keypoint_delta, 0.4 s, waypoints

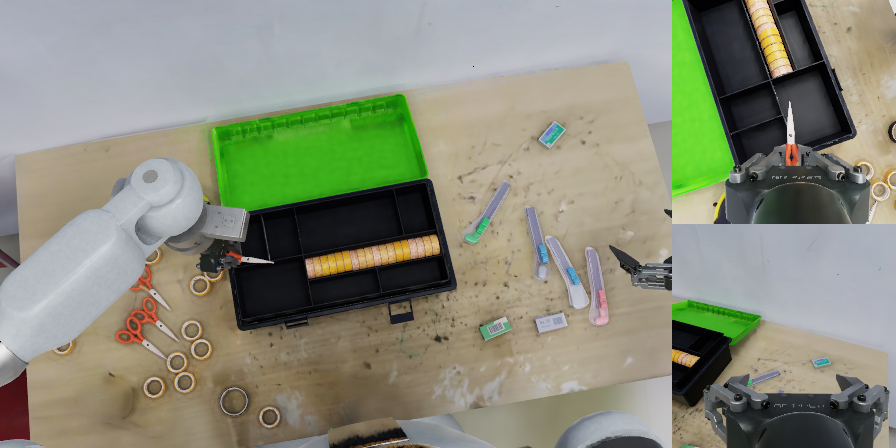R 447 1085 298, -45 57 69, 85 2 53, 102. L -157 1186 276, 21 98 -1, -15 3 -99, 15. Camera 1340, 0 96 27, 100 0 0

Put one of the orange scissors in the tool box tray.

L539510469502499507499501477
